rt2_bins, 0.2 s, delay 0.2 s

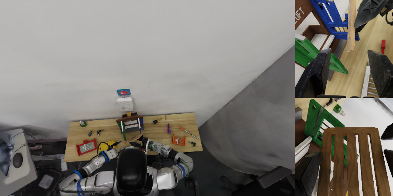R 224 27 154, 29 93 -21, -56 34 76, 76. L 183 98 182, 58 -71 -39, -81 -47 -36, 43. Camera 30 -40 1205, 43 -2 -90, -1 -100 2

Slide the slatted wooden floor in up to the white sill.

0 128 128 128 128 128 128 147 132 121 122 128 130 130 192
